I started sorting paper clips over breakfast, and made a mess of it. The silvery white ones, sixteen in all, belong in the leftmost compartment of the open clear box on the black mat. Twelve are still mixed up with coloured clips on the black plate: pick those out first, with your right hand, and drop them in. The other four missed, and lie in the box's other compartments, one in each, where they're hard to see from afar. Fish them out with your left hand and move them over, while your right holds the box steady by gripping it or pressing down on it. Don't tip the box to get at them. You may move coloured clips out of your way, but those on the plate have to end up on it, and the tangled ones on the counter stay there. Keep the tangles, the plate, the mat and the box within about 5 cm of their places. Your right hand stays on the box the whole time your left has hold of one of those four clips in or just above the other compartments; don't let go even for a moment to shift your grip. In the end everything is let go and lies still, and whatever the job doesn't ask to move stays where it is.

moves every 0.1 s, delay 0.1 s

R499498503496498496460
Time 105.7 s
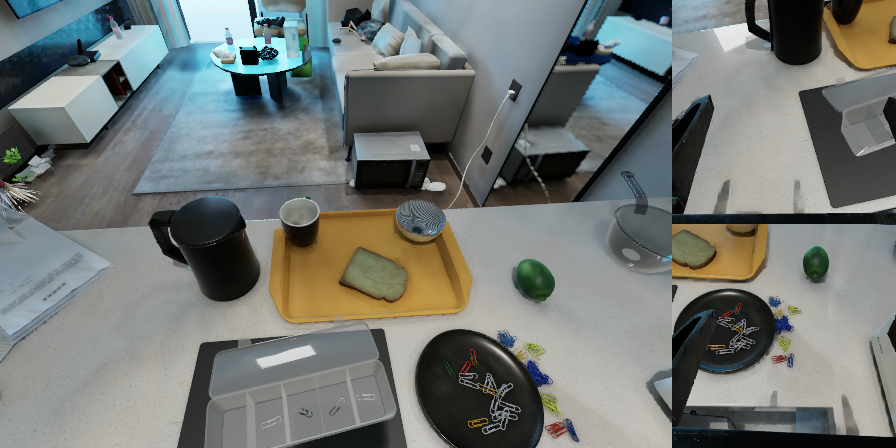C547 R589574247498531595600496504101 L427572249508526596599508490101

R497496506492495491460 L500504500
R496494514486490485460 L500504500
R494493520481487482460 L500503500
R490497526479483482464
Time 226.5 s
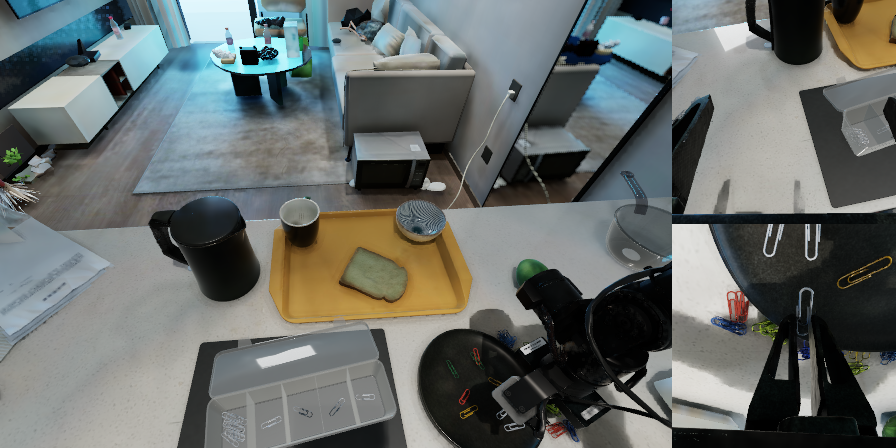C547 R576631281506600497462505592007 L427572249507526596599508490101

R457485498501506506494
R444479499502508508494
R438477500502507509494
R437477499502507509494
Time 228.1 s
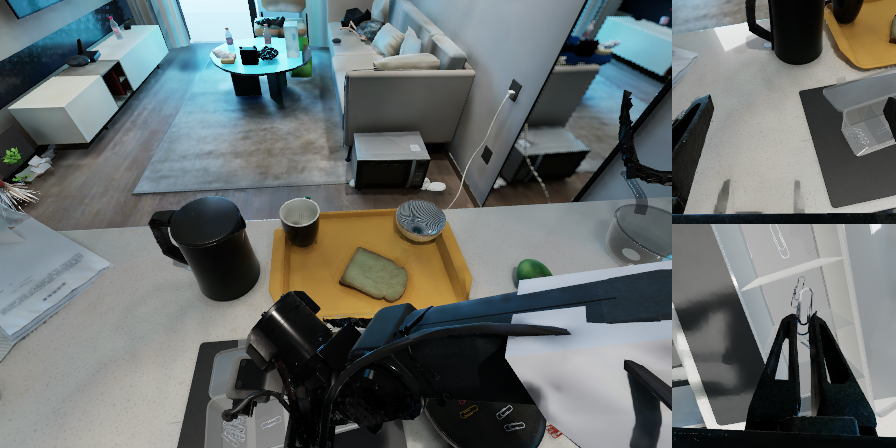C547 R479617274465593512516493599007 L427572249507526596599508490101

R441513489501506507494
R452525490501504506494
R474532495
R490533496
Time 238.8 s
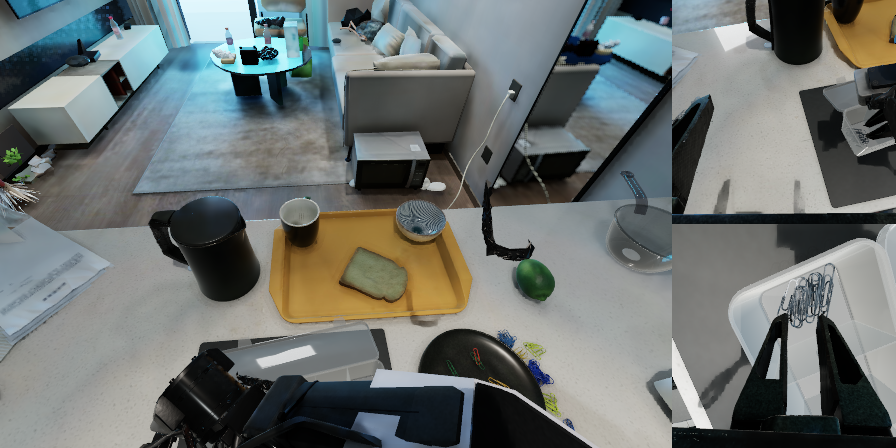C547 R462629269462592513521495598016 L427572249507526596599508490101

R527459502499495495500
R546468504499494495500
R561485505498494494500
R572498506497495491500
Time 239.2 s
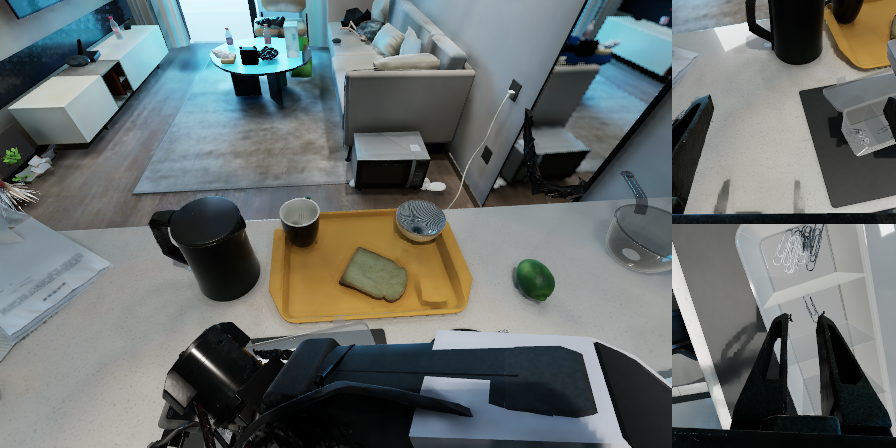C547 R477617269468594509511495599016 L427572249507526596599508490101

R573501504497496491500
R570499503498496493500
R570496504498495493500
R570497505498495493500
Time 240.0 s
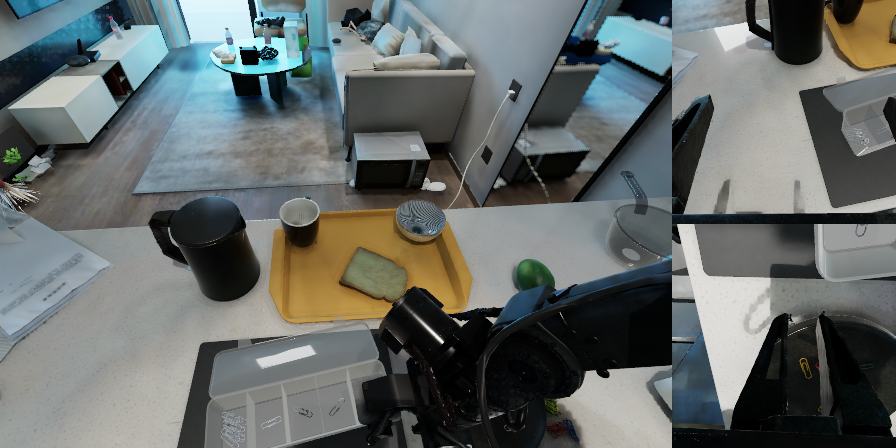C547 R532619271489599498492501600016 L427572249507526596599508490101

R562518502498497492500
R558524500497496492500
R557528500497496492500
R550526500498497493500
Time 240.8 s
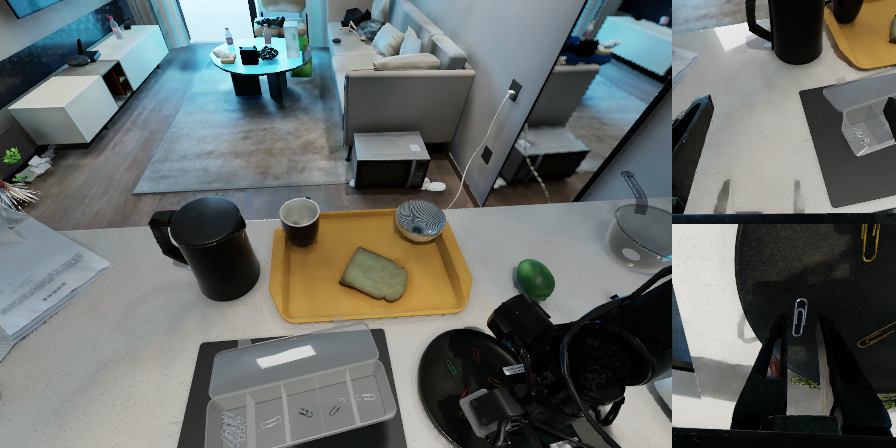C547 R567634272504600493482507598016 L427572249507526596599508490101

R504502499
hold
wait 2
R501506499
R501511499
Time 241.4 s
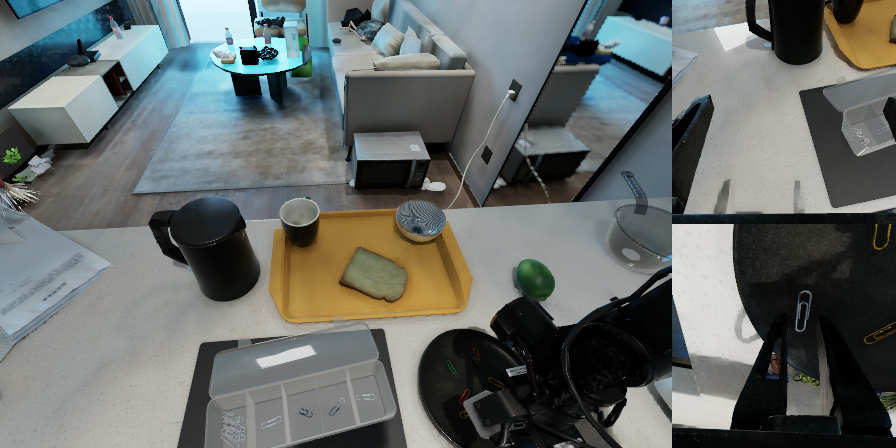C547 R568635272505600494482507598016 L427572249507526596599508490101

R501513498
R501512499
R501510499
R501508499
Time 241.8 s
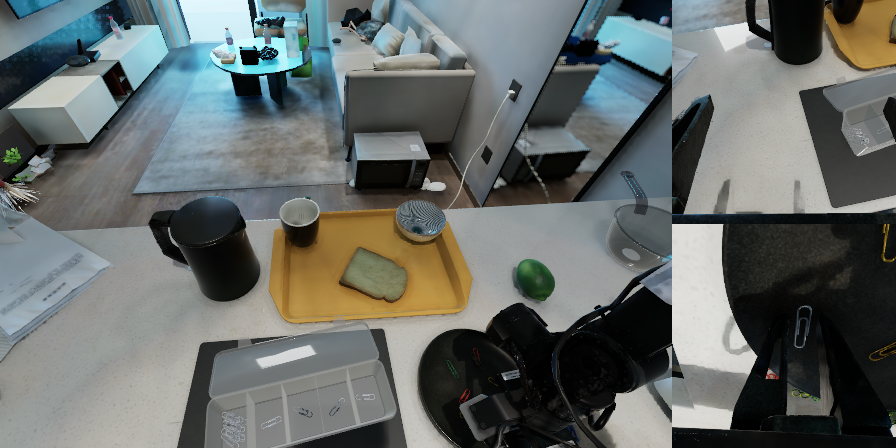C547 R568640272505600494482507598016 L427572249507526596599508490101

R500504499499500500484
R500504499499500500484
R500504500500500500494
R501504499500500500494
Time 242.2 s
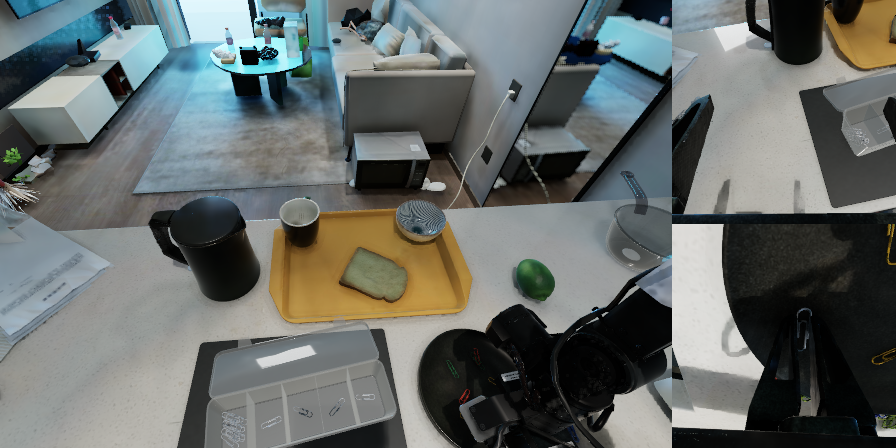C547 R568640272505600493481508598007 L427572249507526596599508490101

R500504500500501500494
R500499500
R500494500
R500482500
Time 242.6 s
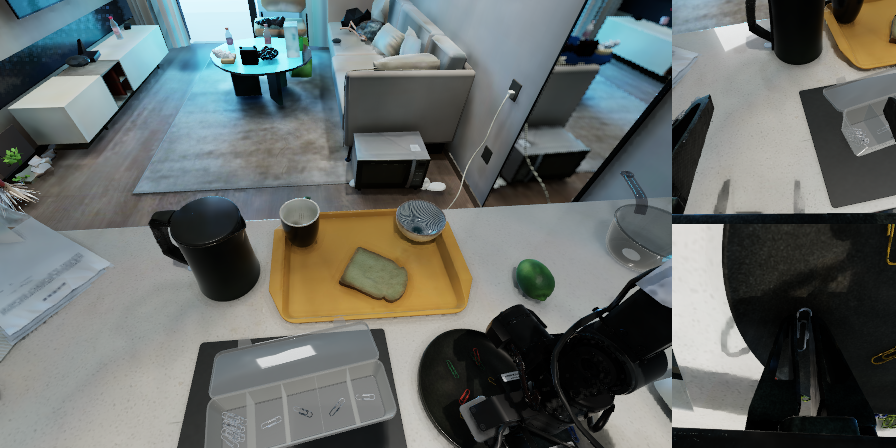C547 R568639272505600493481508598007 L427572249507526596599508490101

R500471500
R498477504
R498490505
R498498501
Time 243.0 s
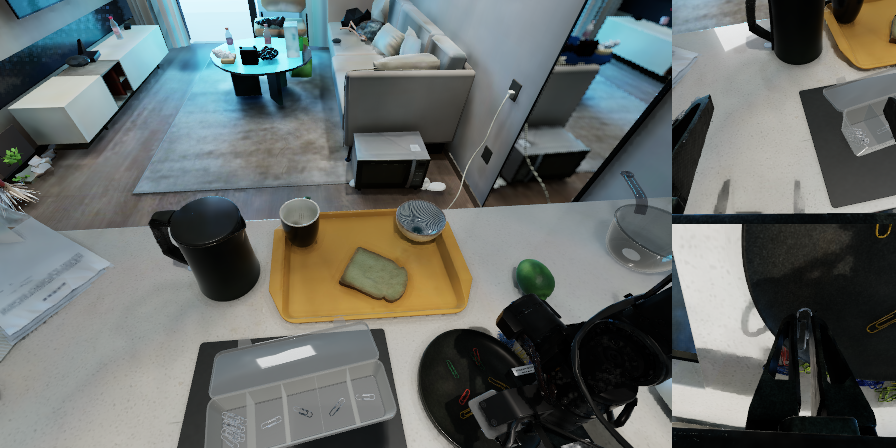C547 R569632272505600493482508598007 L427572249507526596599508490101

hold
hold
R487494502501501502494
R476489504501503503494
R457481506502504506494
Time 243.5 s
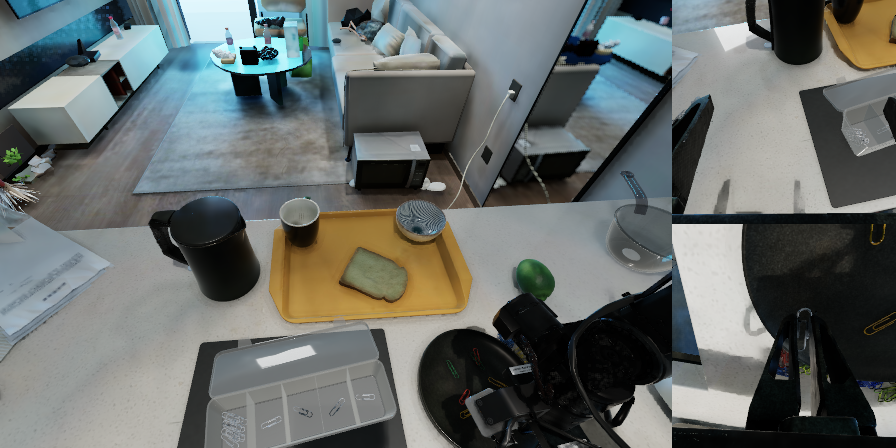C547 R565631272504600493485508599007 L427572249507526596599508490101

R444474508504505509494
R437472509504504510494
R437473508504505510494
R433479505504505510494
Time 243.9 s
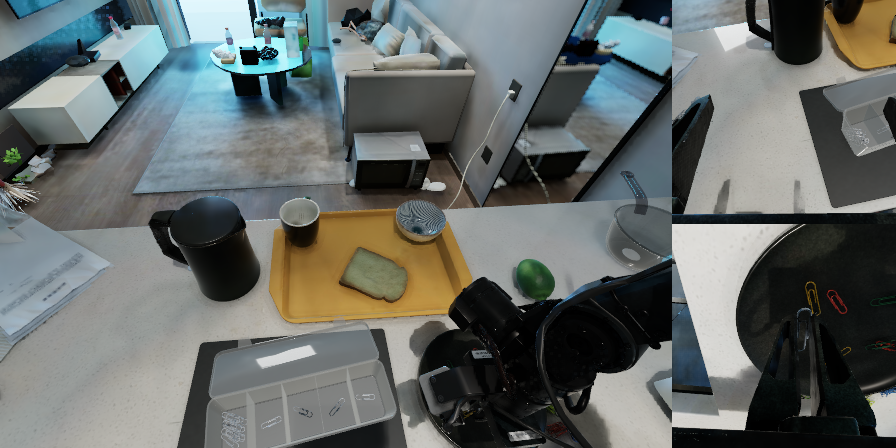C547 R543621275492600498495502600007 L427572249507526596599508490101

R430484501503505510494
R427493497503504509494
R427499495503504508494
R426501494503505508494
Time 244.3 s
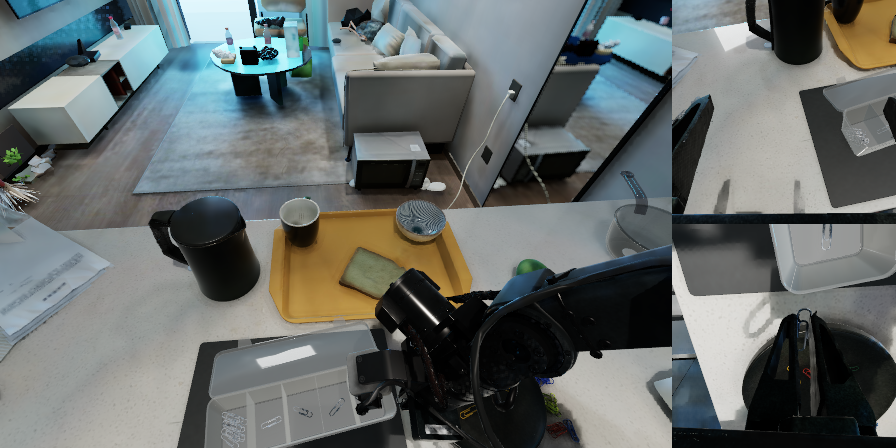C547 R515617276480598503504497600007 L427572249507526596599508490101

R426501494503505509494
R426501494503505509494
R426501494503505509494
R426501494503505509494
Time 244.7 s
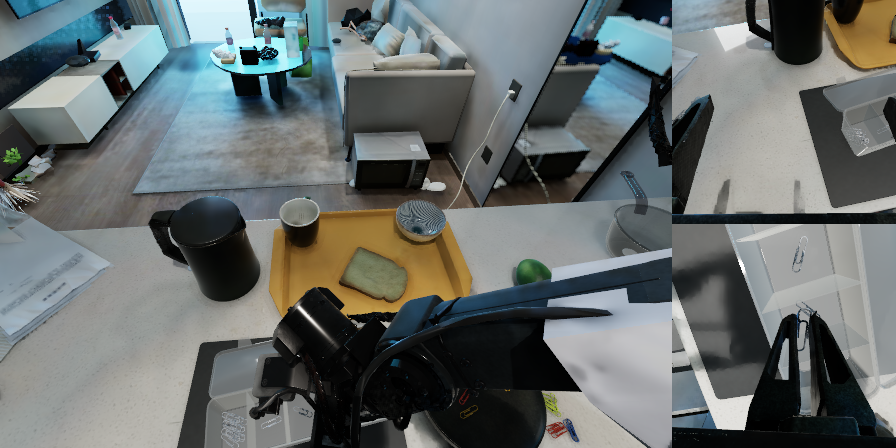C547 R487616275469594510515494599007 L427572249507526596599508490101

R426501494503506509494
R436512494502505507494
R446524495502503506494
R471532496
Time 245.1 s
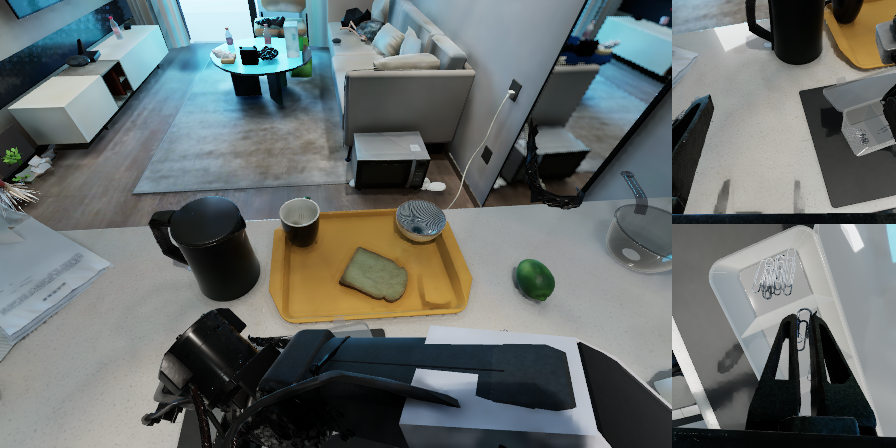C547 R461619273460590516522492597007 L427572249507526596599508490101

R489534498
R498524500
R500515502
R500506502500500500514
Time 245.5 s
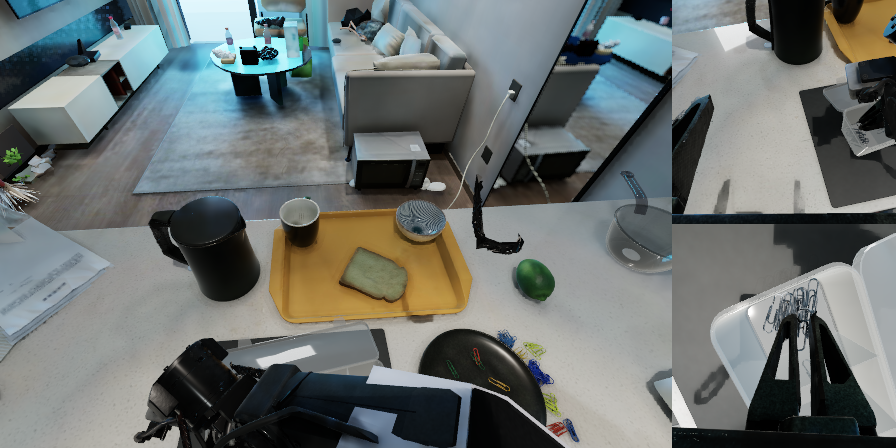C547 R458630272460590516523492597007 L427572249507526596599508490101

R500502501500500500510
R500500501500500500506
hold
hold
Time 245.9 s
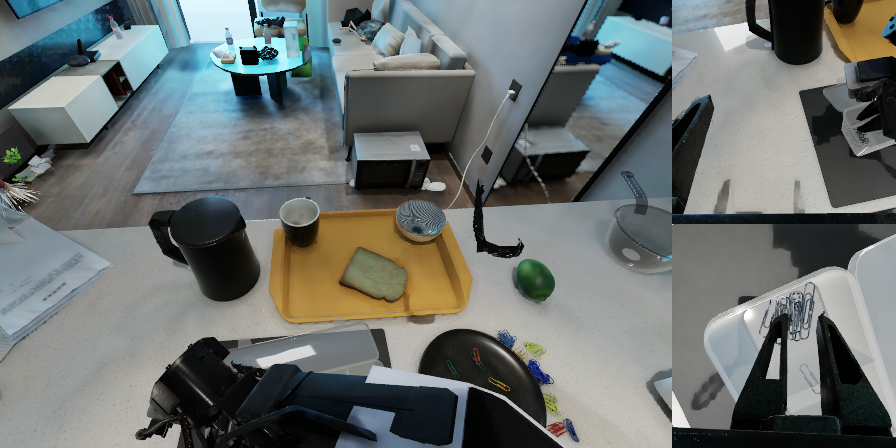C547 R458630273460590517523492597016 L427572249507526596599508490101

hold
hold
hold
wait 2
R500490500499497504500 L501499502497499494460
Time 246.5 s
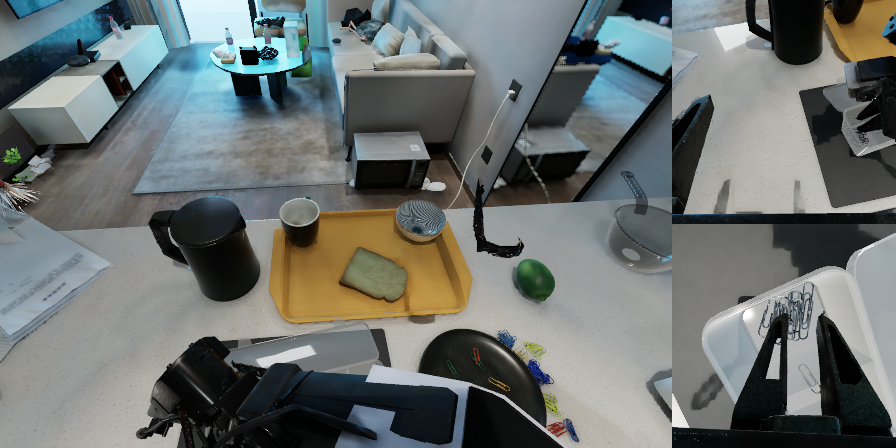C547 R458630273460590517523492597016 L427572249507526596599508490101

R501479500499495508500 L501499504494498489460
R515466505499494513540 L503498508488497482460
R527456509500492517540 L505497511484496476460
R550470514499491517540 L505498515482494476463
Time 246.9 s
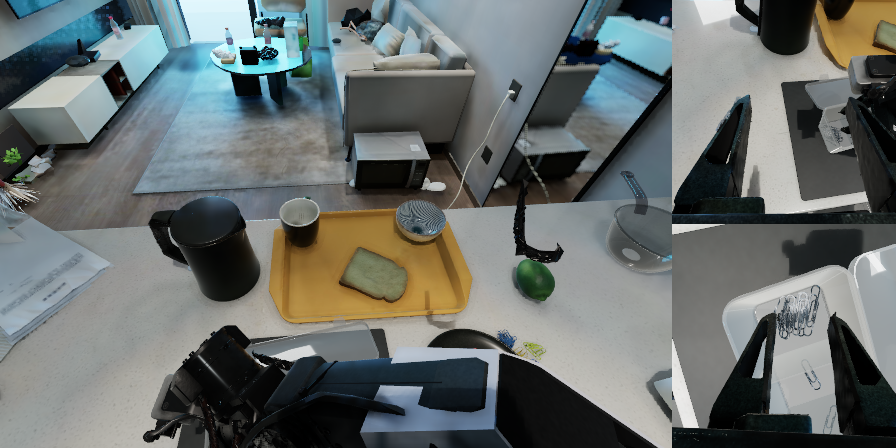C547 R462621272444582509512498599048 L428571252511538592598481496039

R563486516499491517540 L507500516482494476480
R572499517498493515534 L507503518481492478494
R573502514497492515519 L511504518480493478500
R571500514498492516506 L511506520479489479500
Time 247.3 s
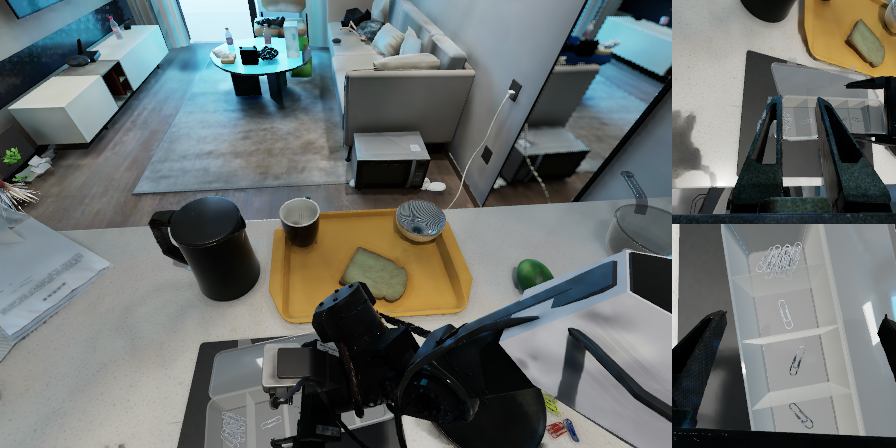C547 R486617277424565495495502600094 L431572258517556581585450516019

R570498517498493516500 L511508521479488481500
R569499517498493515500 L520511520479491482500
R568501517498493515500 L515514521478486484500
R555517514498496511500 L521517520478486485500
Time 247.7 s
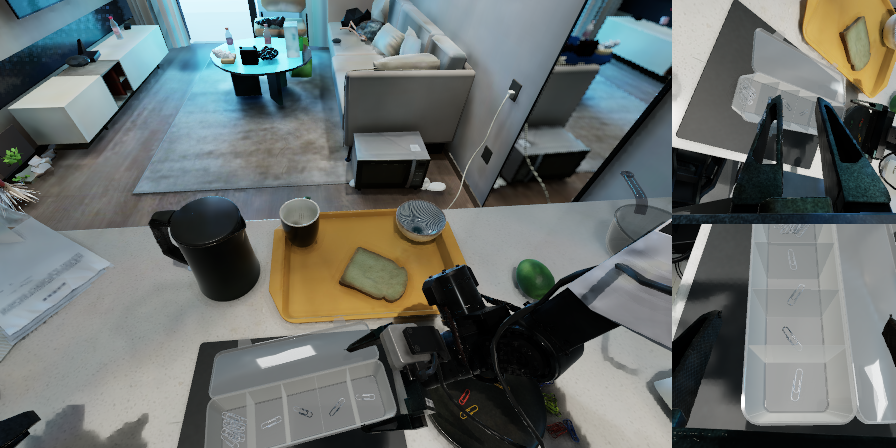C547 R512615281412543482479499598095 L436576266520573566562439548019

R541533512497499506500 L521519520478484486500
R521540504497499501500 L525523519478484489500
R507536502497500499500 L526526518477483491500
R500524500 L530531515477482493500
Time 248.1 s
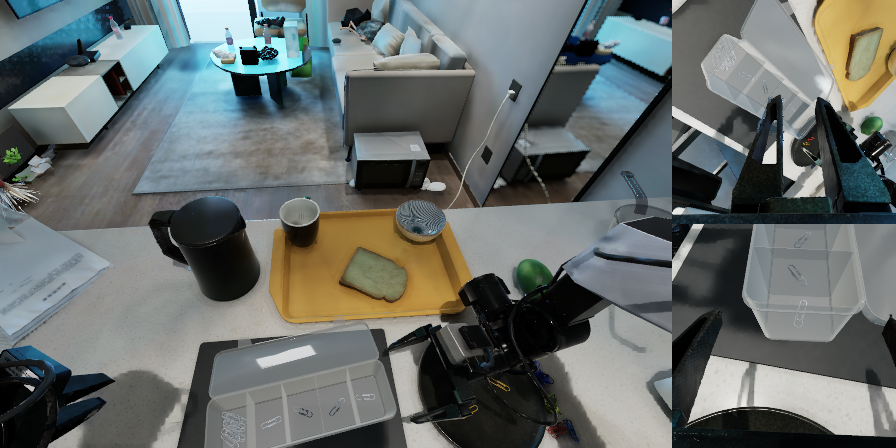C547 R523628284410539479478501598095 L445584274521586546533449580019

R499515500 L532534513478481495500
R499507500 L535538509478480498500
R499502501 L535541506479479500500
L537545501480479502500
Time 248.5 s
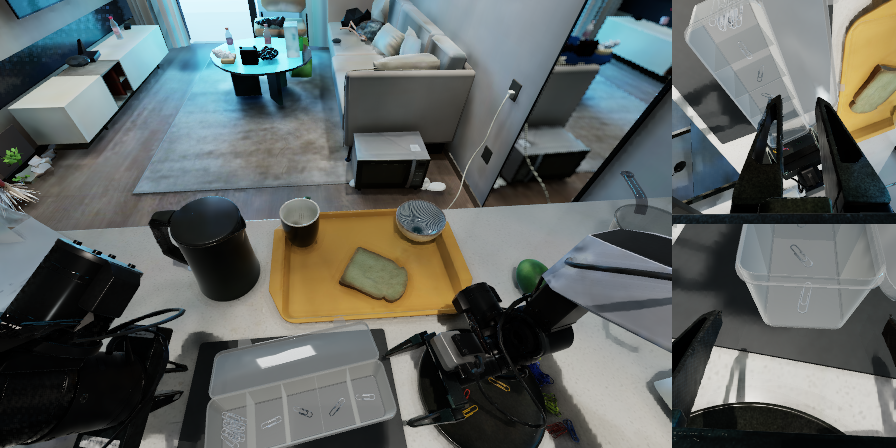C547 R523632284410539479478501598095 L457598278515596524501476597019

L538548496481478505500
L533545492484482506500
L528540490488486507500
L519528491492490506500
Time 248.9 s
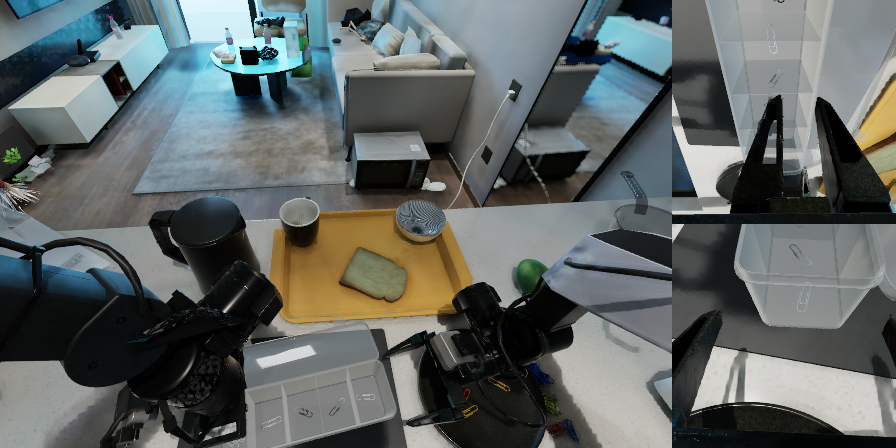C547 R523632284410538479478501598095 L470616275504600504472497596019

L514518494495494503500
L506508498498497502500
L502503500
hold
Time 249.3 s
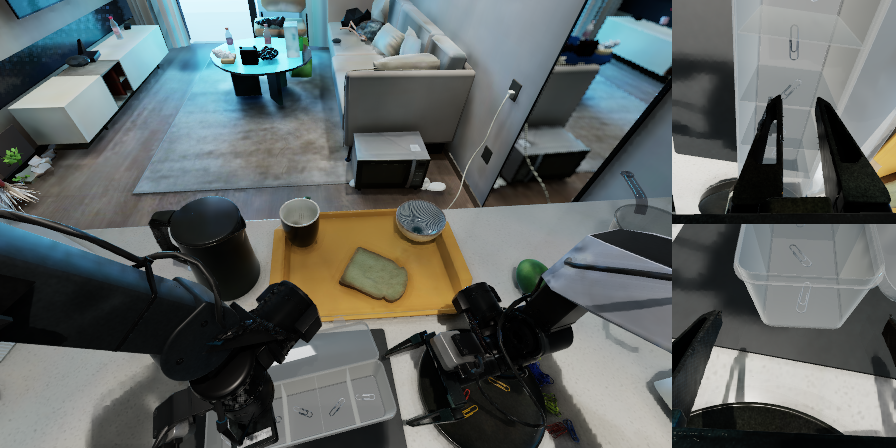C547 R523632284410538479478501598095 L473620274501600501466500594019

hold
hold
R496501499
R492503498
R485506496
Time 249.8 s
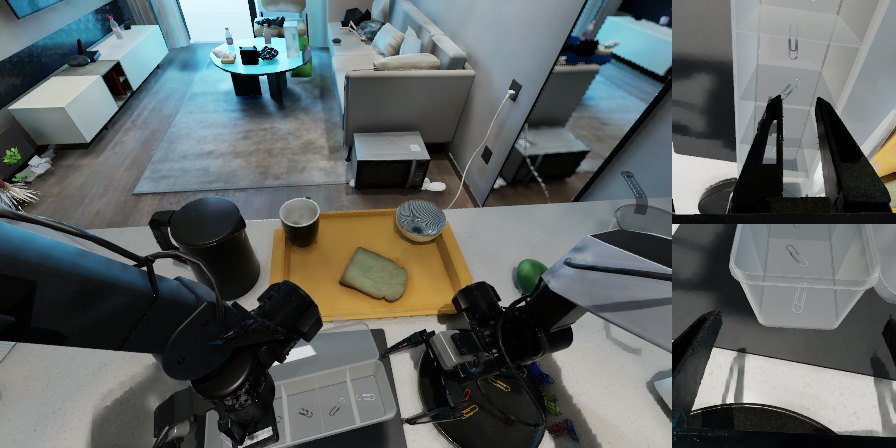C547 R521632285410538480478499598095 L473620274501600501466500594019

R480509494
R481509493
R485508493
R490505495
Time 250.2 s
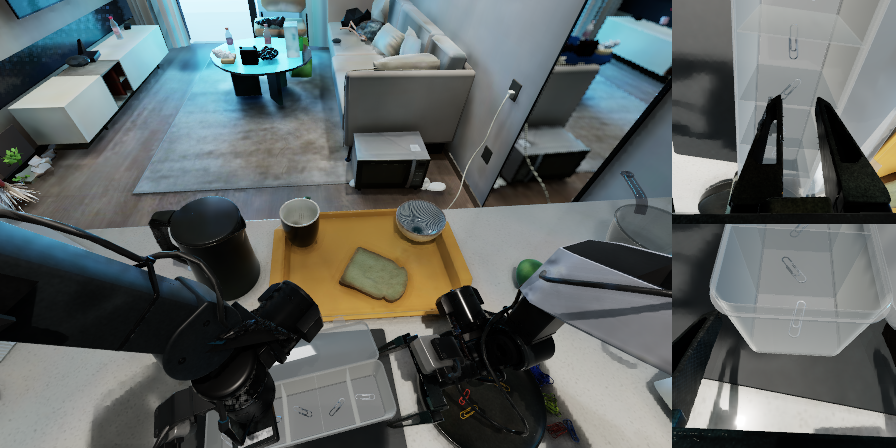C547 R515635284410538480478499598095 L473620274501600501466500594019

R493503496
R496502497500500500467
R498501498500500500467
R500501498499500500480
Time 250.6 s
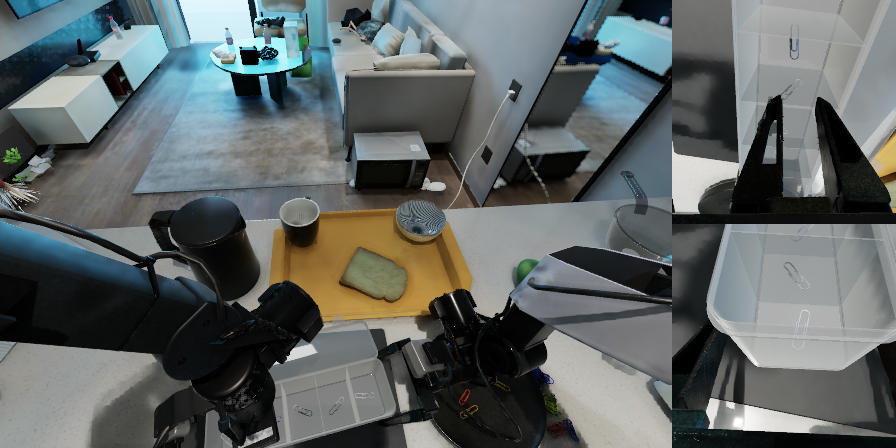C547 R513635283410538480478499598079 L473620274501600501466500594019

R500501498499500499485
R500501498499500499485
R500501498499500500485
hold
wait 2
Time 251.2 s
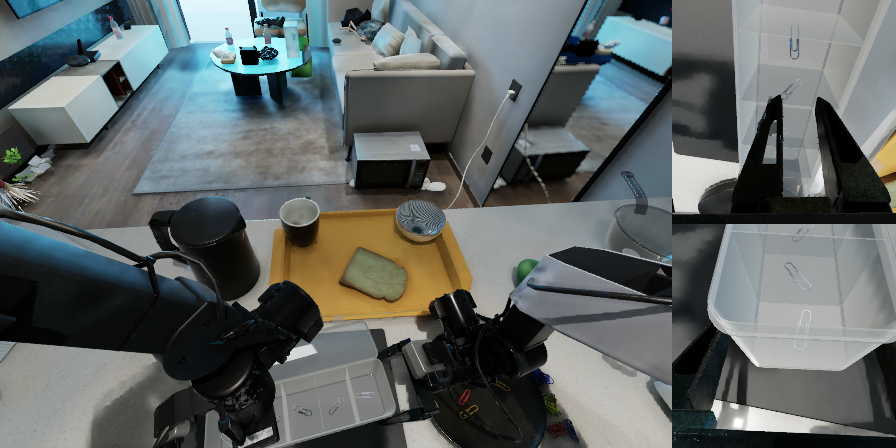C547 R513635283409538480478499598079 L473620274501600501466500594019

hold
L500506500
L499513500500499500500
L498524500500498500500
L496531498500497500500
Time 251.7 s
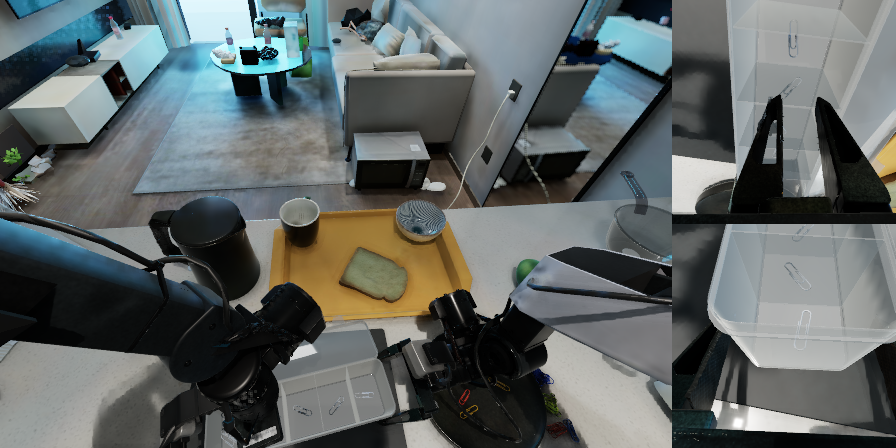C547 R513635283409538480478499598079 L474624275501600502465499594019

L495531498499496500500
L495526498499497500500
L496518499
L497512499
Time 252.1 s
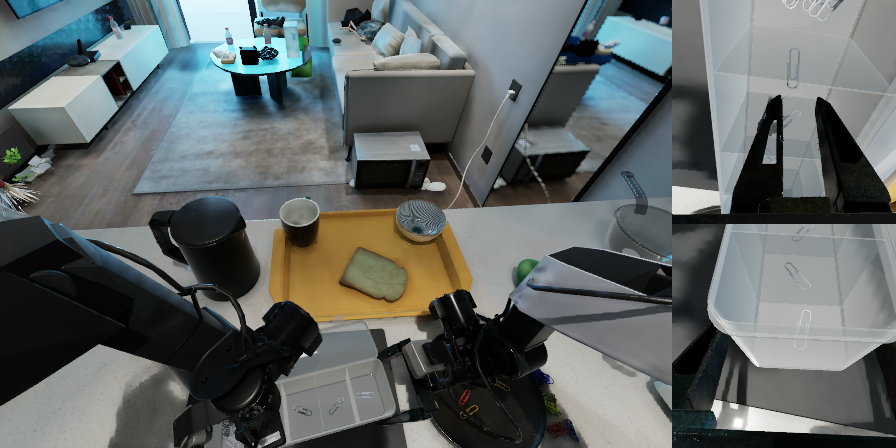C547 R513635283409538480478499598079 L473634275501600502462498592019

L498506499
L499502500
hold
hold
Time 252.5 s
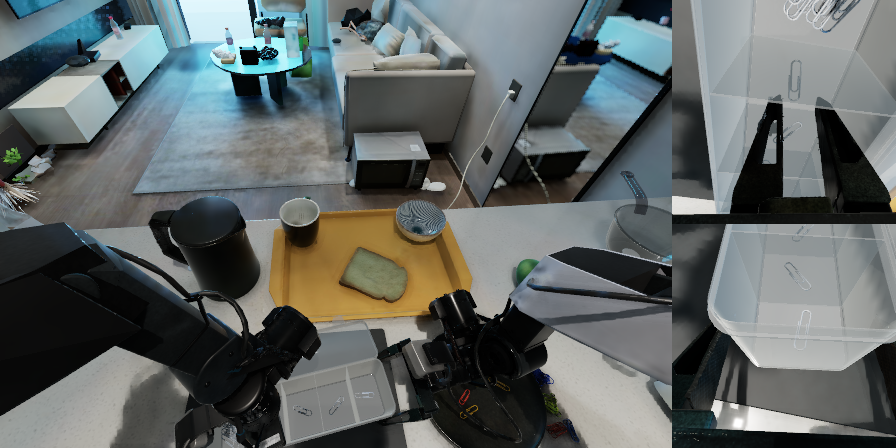C547 R513635283409538480478499598079 L472635275501600502462498592019

L498506499
L497511498
L496514497
L497513498
L499511499
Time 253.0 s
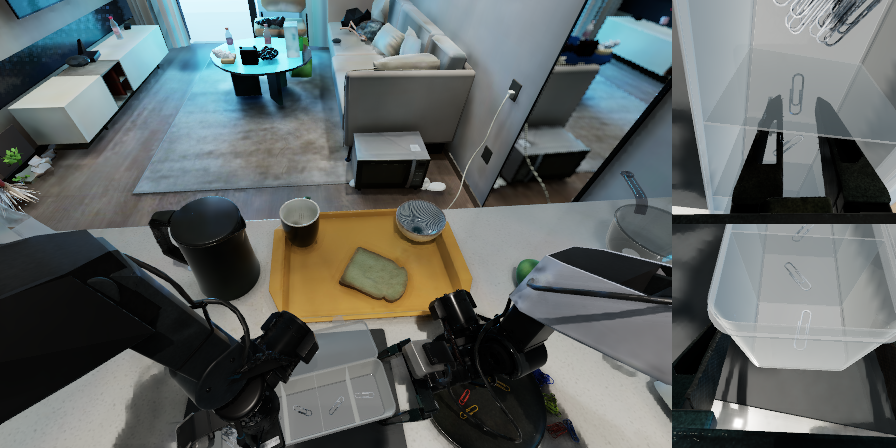C547 R513635283409538480478499598079 L472640274501600502461498592019

L499509499
L499507499499500500482
L499506499499500500482
L499506498499500501494
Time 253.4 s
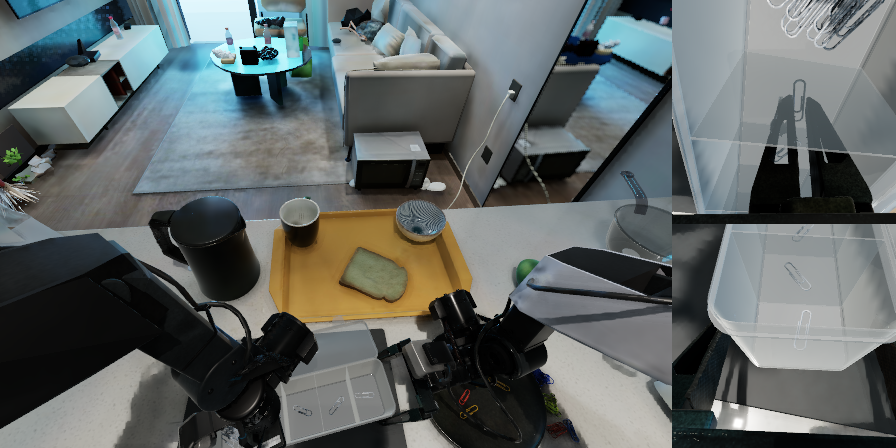C547 R513635283409538480478499598079 L472640275501600503461498592007

L499506497498500501495
L499506497498500501495
L498503496
L498499496
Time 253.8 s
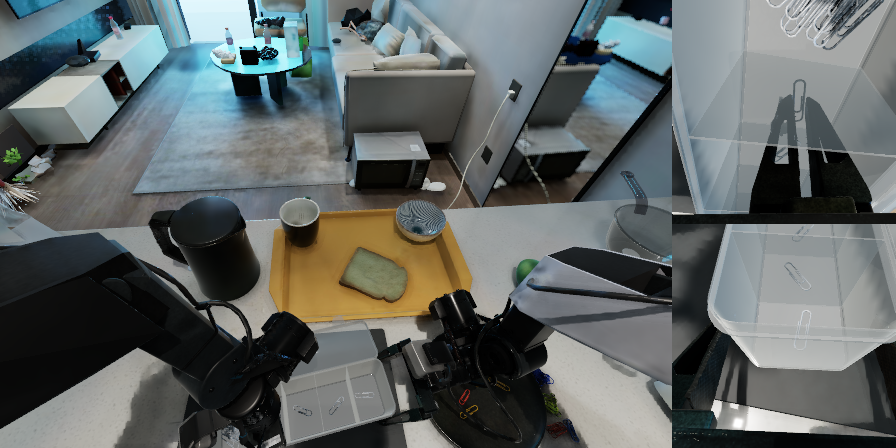C547 R513635283409538480478499598079 L472640275501600503461498592007

L498494496
L499489497
L500481500
L501475501
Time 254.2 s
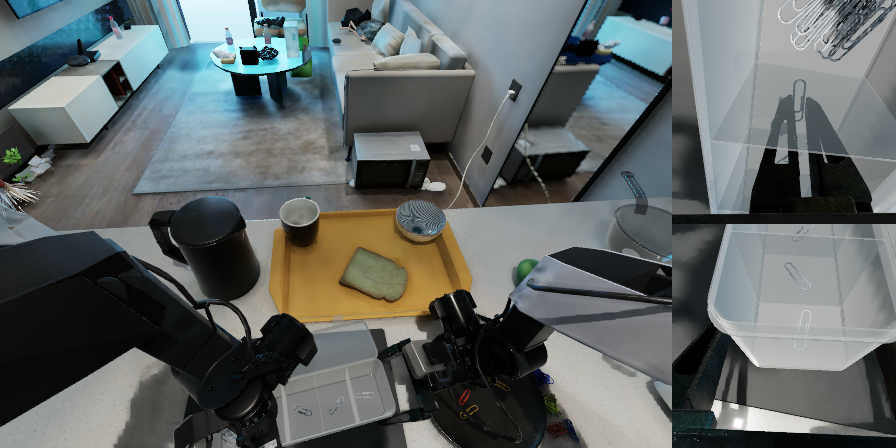C547 R513635283409538480478499598079 L470638272499600499462500592007

L502482503
L502492502
L501498501
hold
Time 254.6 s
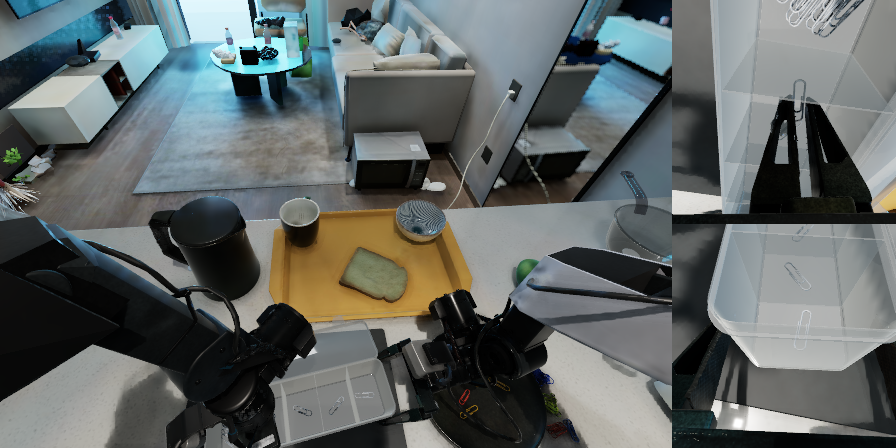C547 R513635283409537480478499598079 L471633274500600501461499592007

hold
L501490500
L501481500
L497468501
L493459503502501498495
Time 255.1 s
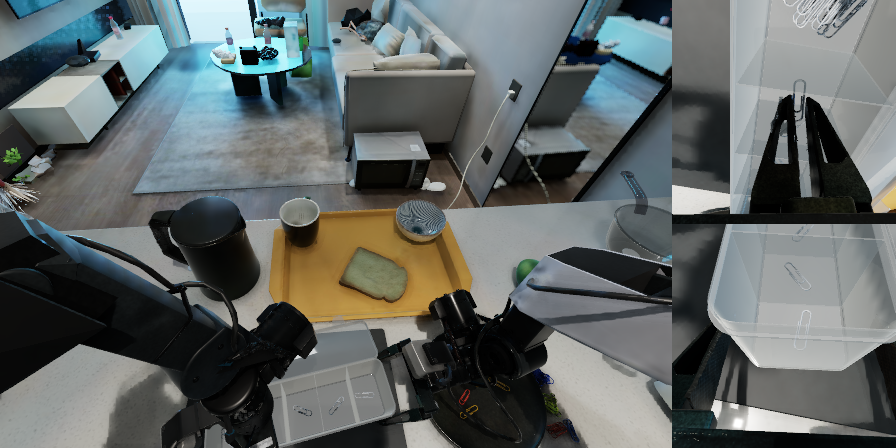C547 R513635283409537480478499598079 L470628272499600499462501592007

L477472503502510499495
L462490501501518499495
L466513499500510500495
L479528498
